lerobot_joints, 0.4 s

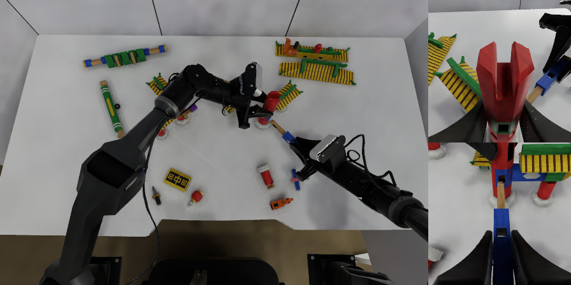R joints -10 92 -24 -68 -45 28, 324 -215 70, 65 57 -50, 66 -75 0, 16. L joints -31 141 -124 -61 59 89, 412 -137 105, -7 -86 -50, -100 7 1, 30. Camera 121 4 750, 29 0 -96, 0 -100 0
{"right_j1.pos": -10.2, "right_j2.pos": 91.8, "right_j3.pos": -24.2, "right_j4.pos": -68.2, "right_j5.pos": -45.4, "right_j6.pos": 28.3, "right_grip.pos": 16, "left_j1.pos": -31.2, "left_j2.pos": 141.0, "left_j3.pos": -123.6, "left_j4.pos": -61.1, "left_j5.pos": 59.1, "left_j6.pos": 88.5, "left_grip.pos": 30}

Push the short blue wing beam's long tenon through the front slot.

{"right_j1.pos": -9.7, "right_j2.pos": 91.8, "right_j3.pos": -24.5, "right_j4.pos": -66.8, "right_j5.pos": -45.2, "right_j6.pos": 27.6, "right_grip.pos": 0, "left_j1.pos": -31.2, "left_j2.pos": 141.0, "left_j3.pos": -123.6, "left_j4.pos": -61.1, "left_j5.pos": 59.1, "left_j6.pos": 88.5, "left_grip.pos": 0}
